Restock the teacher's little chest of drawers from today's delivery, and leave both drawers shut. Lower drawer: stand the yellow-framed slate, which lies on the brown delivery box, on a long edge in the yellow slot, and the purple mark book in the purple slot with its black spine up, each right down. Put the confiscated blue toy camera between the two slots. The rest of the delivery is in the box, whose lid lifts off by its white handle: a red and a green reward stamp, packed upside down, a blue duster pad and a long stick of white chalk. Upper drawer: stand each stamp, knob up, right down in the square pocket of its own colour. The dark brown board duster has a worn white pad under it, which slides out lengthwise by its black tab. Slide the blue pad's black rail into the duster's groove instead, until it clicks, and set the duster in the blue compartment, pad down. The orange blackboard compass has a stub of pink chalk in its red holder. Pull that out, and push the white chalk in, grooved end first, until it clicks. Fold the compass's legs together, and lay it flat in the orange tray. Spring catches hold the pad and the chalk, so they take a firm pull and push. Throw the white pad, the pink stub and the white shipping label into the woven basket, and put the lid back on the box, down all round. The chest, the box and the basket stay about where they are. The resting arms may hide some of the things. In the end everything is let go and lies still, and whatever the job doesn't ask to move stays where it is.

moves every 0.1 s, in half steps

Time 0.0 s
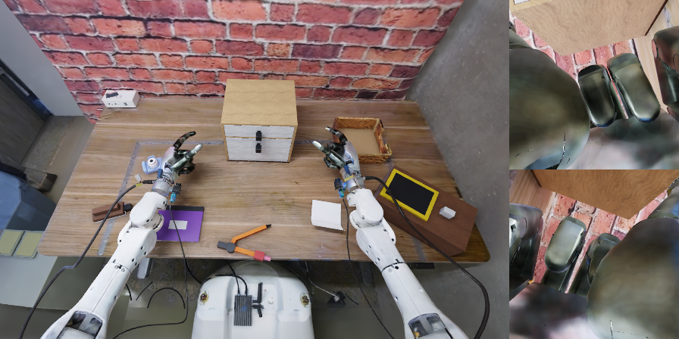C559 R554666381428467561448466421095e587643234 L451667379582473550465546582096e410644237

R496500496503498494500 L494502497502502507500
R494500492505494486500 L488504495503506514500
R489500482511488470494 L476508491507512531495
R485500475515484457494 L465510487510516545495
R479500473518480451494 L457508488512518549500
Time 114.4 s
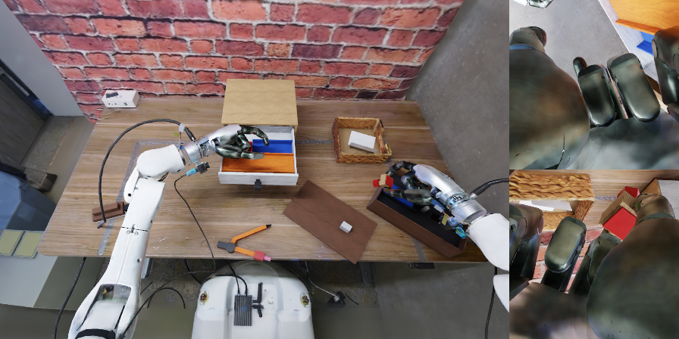C559 R591654334426556536465514407031e611624193 L504638350593507465533521592039e425644249

R374466531523486532490 L510496493494510483500
R371466528523486532490 L505498494497506489500
R371466528521484533490 L501498499498502493500
R371464528520486535490
R372464530521486536490 L497500503
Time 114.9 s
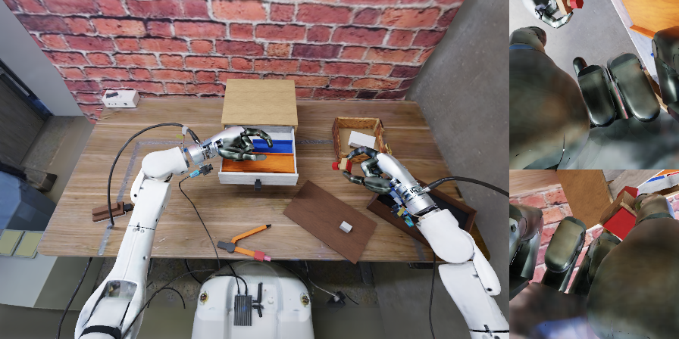C559 R560645341410525535470523407031e602635200 L506637348592500461538521590039e428644251

R370464527521486536490 L496500502
R375466524519486536490 L496500502
R378466524517486537490
R398472520514488532490
R416478515510490525490
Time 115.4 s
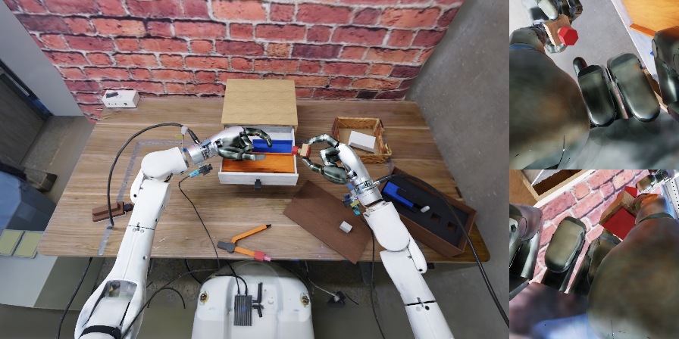C559 R532637347404492527472529408031e589645212 L506637349592499461538521590039e428644251

R447484511506492517490
R465490509505494510490
R485494505
R493496502
hold
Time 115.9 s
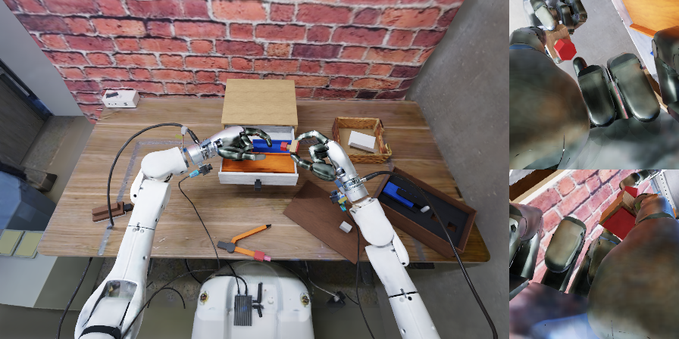C559 R526635348404486523473529408031e585647216 L505637349592499461538521590039e428644251

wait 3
L520496510
L536494520
L543490521503502500500
L539492514
L532494510
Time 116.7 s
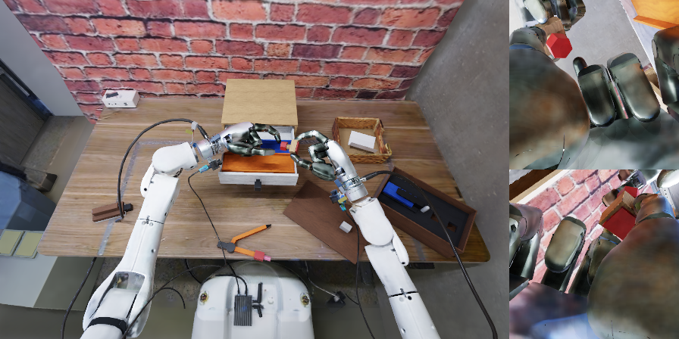C559 R526635348404486523473530408031e585647216 L512636352592500461538520590039e431642255

L527494506
L523494505
L518496501
L518500498
L518500495
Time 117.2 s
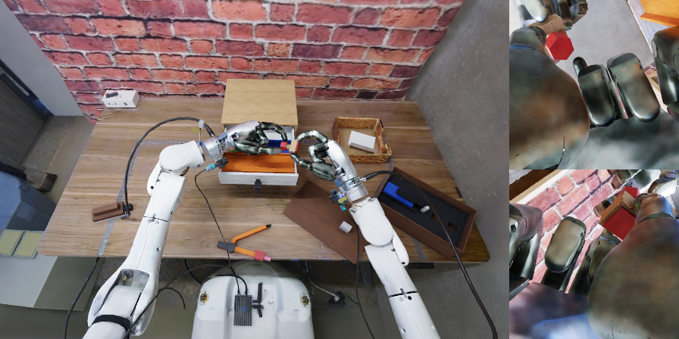C559 R526635348404486523473530408031e585647216 L517636353592500461538520590039e433642256

L520498493
L513500495
L508500497500502500460
L504500498500502500460
L503500500500500500484
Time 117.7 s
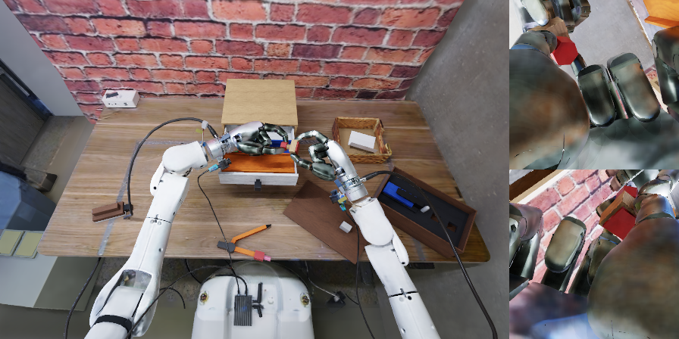C559 R526635348404486523473529408031e585647216 L518636352592499461539520590020e434642255

L503498500500500500483
L503498500500500500483
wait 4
R499500499500500500524
R499500499500500500524
R499502499500500500519
hold
